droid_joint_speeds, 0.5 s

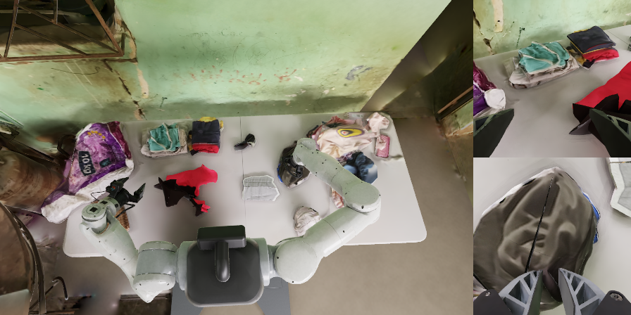R joints 8 -29 -37 -89 -44 -40 34, 452 -334 92, 17 0 -99, 9 100 2, 13. L joints 102 -73 -140 -114 19 37 -83, 349 405 191, 73 -31 -61, -39 -92 -1, 80. Camera -2 -40 1321, 37 -1 -93, -4 -100 -1

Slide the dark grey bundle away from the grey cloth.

[-0.03, 0.01, -0.02, 0.01, -0.05, 0.03, -0.06, 1.00, 0.00, 0.00, 0.00, 0.00, 0.00, 0.00, 0.00, 0.00]
